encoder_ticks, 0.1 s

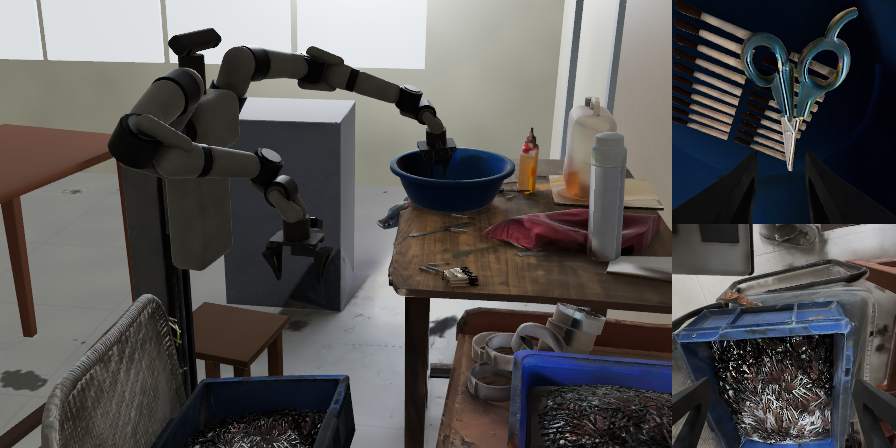R joints -55 73 -74 -142 -8 57 -58, 314 -181 40, 4 0 -100, 100 1 4, 89. L joints -62 67 -60 -68 -5 14 -69, 456 532 86, 4 17 -98, -93 -36 -10, 30. Camera 891 -1605 719, -31 89 -34, 94 33 0
1422,2877,1208,434,1961,2699,1389,89,1345,2808,1364,1273,1988,2209,1265,30

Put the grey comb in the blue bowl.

1422,2877,1208,434,1961,2699,1389,89,1269,2846,1337,1187,1998,2206,1211,31
